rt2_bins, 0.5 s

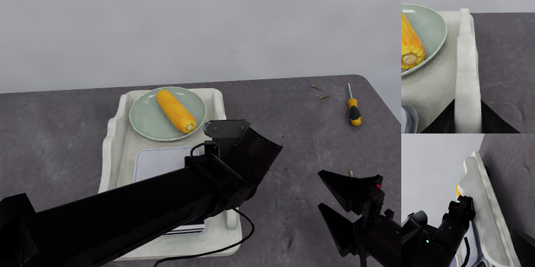R 279 -204 203, 88 41 -25, -15 -26 -95, 88. L 447 -64 132, 85 -2 -52, -1 -100 2, 18. Camera 67 12 605, 66 -4 -75, -6 -100 0

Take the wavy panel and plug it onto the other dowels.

0 126 125 128 128 128 128 0 121 122 128 127 128 129 255
